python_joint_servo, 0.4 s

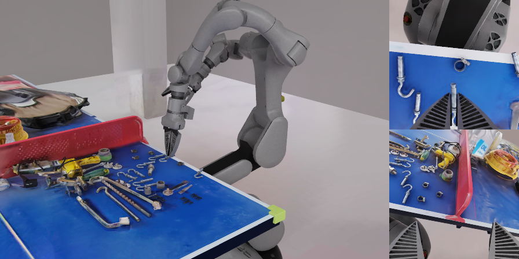R joints -138 -62 64 -167 114 -63 -55, 367 -254 196, 75 4 -66, 34 -87 34, 119. L joints -47 -1 147 -108 -37 8 -37, 468 46 61, 18 9 -98, -43 90 1, 8. Camera 957 1689 795, -32 -88 -34, -94 34 0
right.servo_j([-2.402, -1.086, 1.114, -2.914, 1.991, -1.096, -0.958])
right.gripper.move(0.119)
left.servo_j([-0.812, -0.010, 2.558, -1.885, -0.640, 0.135, -0.640])
left.gripper.move(0.008)

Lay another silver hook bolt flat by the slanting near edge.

left.servo_j([-0.754, -0.089, 2.531, -1.869, -0.577, 0.135, -0.596])
left.gripper.move(0.000)
